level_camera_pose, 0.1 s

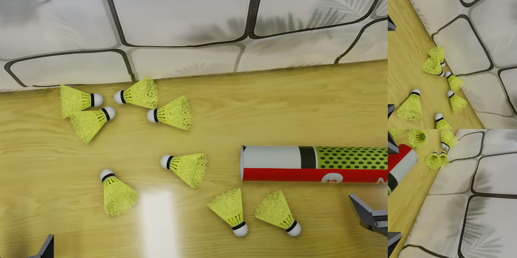R 265 679 153, -63 30 72, 74 -7 67, 94. L -247 663 74, 20 59 79, 88 24 -40, 88. Camera 844, 0 95 31, 100 0 0
R566670288437530572574493567094 L438666269520559579588524460088

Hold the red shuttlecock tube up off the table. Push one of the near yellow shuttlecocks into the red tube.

R564672288434526570571491570094 L442667269520558579586528457088
